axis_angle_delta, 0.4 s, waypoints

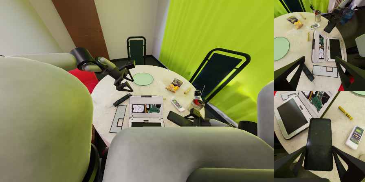R 267 -252 91, 37 58 -73, 84 -54 1, 77. L 398 96 308, 0 -68 -73, -100 0 0, 89. Base. Camera 61 61 602, 70 1 -71, 0 -100 -1

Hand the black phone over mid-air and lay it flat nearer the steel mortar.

right position: 0.6 -1.4 -4.1; rotation: 0.25 0.18 -0.95 2.0; gripper: 3.7
left position: 0.0 0.0 0.0; gripper: 9.0
base: 0.0 0.0 0.0
